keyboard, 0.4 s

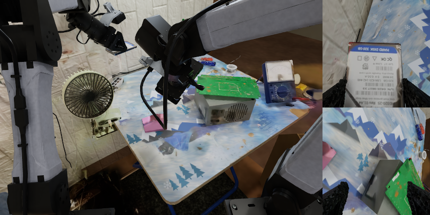R 43 310 469, 11 72 68, 61 -59 53, 75. L -169 283 694, 47 74 49, 71 0 -70, 67. Camera 461, -2 64 76, 100 4 0

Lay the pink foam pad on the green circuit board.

R> a53 f29 w4 k14 e16 j14 z19 L> x11
